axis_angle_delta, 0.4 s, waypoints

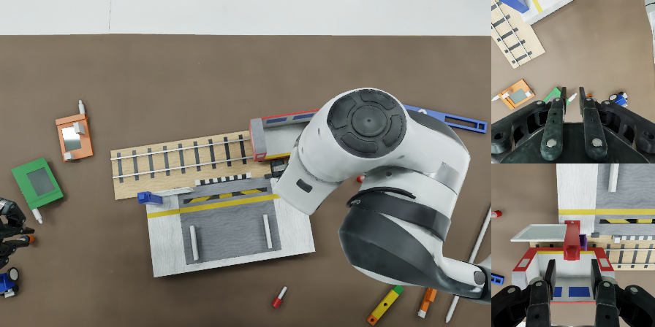R 540 -102 222, 0 0 -100, -15 99 0, 38. L 416 401 259, 0 -1 -100, -95 30 0, 20. Camera 454 15 873, 15 -1 -99, 0 -100 1

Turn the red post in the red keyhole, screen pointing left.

right position: 0.0 -0.1 -5.0; rotation: 0.11 0.23 0.97 0.6; gripper: 3.8
left gripper: 2.0
